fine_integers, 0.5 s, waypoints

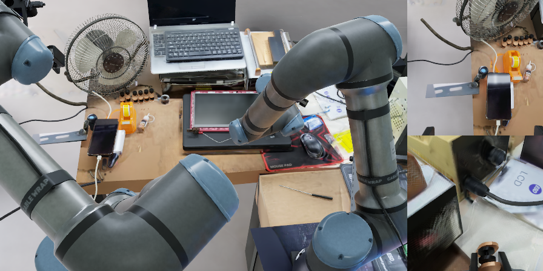R 654 -382 14, 51 -52 -69, -72 -70 0, 22. L 374 367 413, 46 -1 -89, -1 -100 1, 88. Camera -391 25 1032, 66 -4 -75, -6 -100 0
65437,-38216,1442,24248,-10289,10457,2212,37413,36655,41288,30362,-50,7485,8753

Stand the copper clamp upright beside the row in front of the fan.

56083,-29057,16897,24378,-13628,9603,0,37413,36655,41292,30363,-50,7486,8760
